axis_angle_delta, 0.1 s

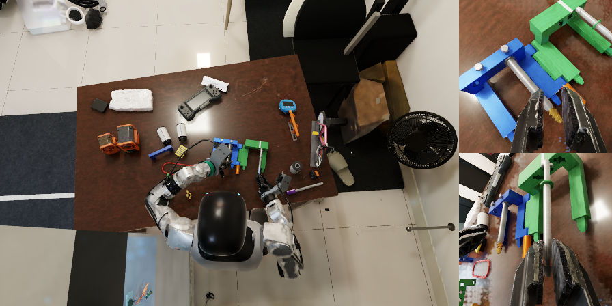R 234 -120 55, 87 32 -36, -9 -63 -77, 7. L 294 9 83, 46 -62 -63, -80 -60 0, 20. Camera 1 -12 1078, 31 2 -95, 1 -100 -1

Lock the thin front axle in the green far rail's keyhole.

right position: -0.4 0.7 -0.8; rotation: 1.00 0.04 -0.05 0.9; gripper: 0.0
left position: 0.0 0.0 0.0; gripper: 2.0
